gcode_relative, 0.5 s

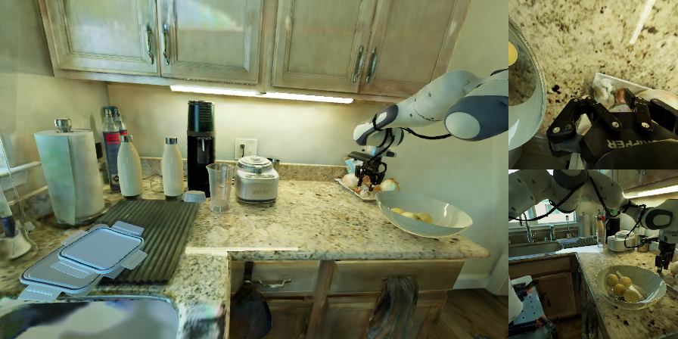R 721 -214 72, 0 0 -100, 100 3 0, 56. Camera 90 690 427, 87 -39 -31, -39 -92 7

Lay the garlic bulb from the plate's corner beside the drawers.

G91 G1 X-1.5 Y-2.1 Z-11.6 A0.0 B0.0 C0.0 S55.8
